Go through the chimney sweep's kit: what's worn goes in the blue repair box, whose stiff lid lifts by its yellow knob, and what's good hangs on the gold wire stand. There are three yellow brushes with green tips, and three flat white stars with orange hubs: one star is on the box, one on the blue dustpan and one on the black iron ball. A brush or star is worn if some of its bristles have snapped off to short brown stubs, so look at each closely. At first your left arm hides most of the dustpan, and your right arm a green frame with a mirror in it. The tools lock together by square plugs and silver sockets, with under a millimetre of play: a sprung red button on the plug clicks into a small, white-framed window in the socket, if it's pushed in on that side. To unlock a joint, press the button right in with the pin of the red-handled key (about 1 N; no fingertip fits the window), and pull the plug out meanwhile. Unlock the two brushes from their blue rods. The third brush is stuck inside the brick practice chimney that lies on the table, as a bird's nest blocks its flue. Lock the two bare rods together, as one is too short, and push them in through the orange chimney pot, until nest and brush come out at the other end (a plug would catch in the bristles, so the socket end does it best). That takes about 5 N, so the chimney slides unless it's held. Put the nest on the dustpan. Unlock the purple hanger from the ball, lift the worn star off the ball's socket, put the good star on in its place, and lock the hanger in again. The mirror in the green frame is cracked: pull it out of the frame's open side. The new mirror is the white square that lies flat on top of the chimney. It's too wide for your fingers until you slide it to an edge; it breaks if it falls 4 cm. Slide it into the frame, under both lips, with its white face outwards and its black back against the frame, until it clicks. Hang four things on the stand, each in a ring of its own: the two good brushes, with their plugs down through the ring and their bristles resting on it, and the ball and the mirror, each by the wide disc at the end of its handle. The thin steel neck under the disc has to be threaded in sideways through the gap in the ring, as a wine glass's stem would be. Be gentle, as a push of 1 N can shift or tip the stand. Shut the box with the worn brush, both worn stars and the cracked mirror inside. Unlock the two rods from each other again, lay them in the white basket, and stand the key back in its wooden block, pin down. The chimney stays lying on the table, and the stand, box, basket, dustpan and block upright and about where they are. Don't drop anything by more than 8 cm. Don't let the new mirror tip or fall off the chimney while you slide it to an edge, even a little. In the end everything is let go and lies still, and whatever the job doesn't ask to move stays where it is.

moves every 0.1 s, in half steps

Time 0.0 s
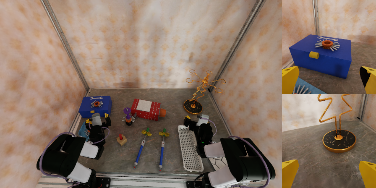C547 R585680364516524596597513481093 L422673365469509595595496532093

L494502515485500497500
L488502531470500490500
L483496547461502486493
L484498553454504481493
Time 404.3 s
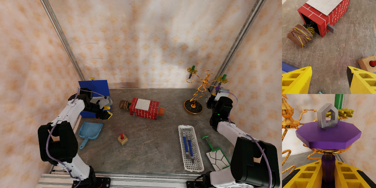C547 R614644384539513591592497461016 L444666369564572528541498409054

hold
hold
hold
hold
R500498500500500500531
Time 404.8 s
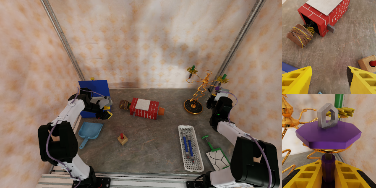C547 R614644384539513591592497461020 L444666369564572528541498409054

R500498500500500500531
R500502500497500500521
R500518497490500503500
R500524497488500503500
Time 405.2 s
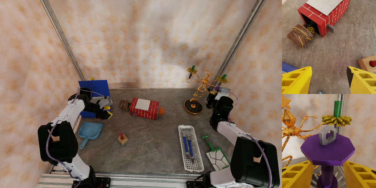C547 R615641385539508592592498461045 L444666369564572528541498409054

R500524497488500503500
R488526469488500503500 L504502505493494502500
R475528442489500502500 L506504509486486502500
R464526417490500503500 L507506515479478502500
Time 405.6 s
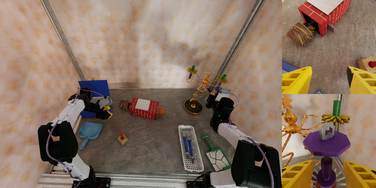C547 R613641380539509592592498461045 L444666369563572528545495411054

R469530430490500503500 L504504515483482503500
R485534429489500502500 L505506521480478503500
R498544424486502502500 L505512521476476505500
R506552408485502504500 L506516522474472506500
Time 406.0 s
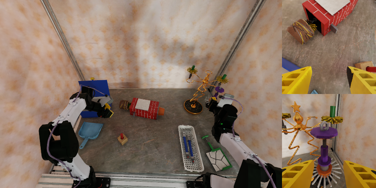C547 R612639369540507592592498460045 L445666371560575528553488416054

R506544430485500504500 L504516518479478505500
R502556437475494504500 L503516520474472506506
R494578436462488505500 L504518525471466506506
R491606431445484504500 L509518529465458507506
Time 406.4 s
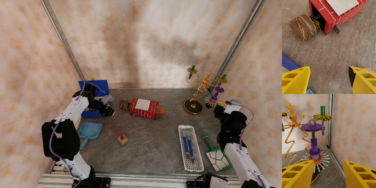C547 R615638358541510591591496459045 L447667373556578527564481425060

R482616433436480503500 L510522527462454507500
R475628440429476505500 L508524526461450509500
R474632441426476506500 L506524526461448509500
R474620437426476506500 L505524524464446508505
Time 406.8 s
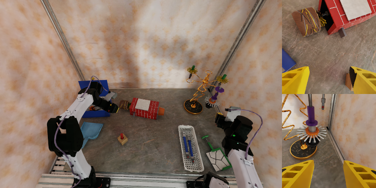C547 R615651349535535587594487467045 L449668377549583526578471444063

R473604436430474504500 L504524525466444510505
R472594433433474503500 L504524525467442511505
R472594430433474503500 L504524528469442509500
R471594427432474505500 L504526528470440510500
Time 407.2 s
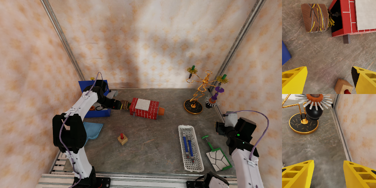C547 R614661340529558576596479480045 L452670380541588525589467470068

R471594427434474506500 L503526527473440510500
R473598426432476508500 L503526527475440511505
R471598422431476509500 L503524527477440511505
R472594420431476507500 L502524528479438512505
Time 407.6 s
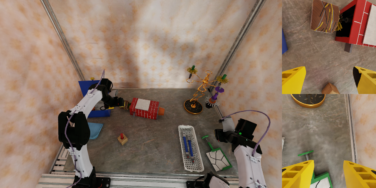C547 R613671333522577561597477495045 L454672383533591525594467499073

R477590416432478505500 L502524528481438513500
R479598427433480510500 L502524528483438513500
R482608437434484516500 L502524528486438512500
R484586451448488514500 L496522519489452512500
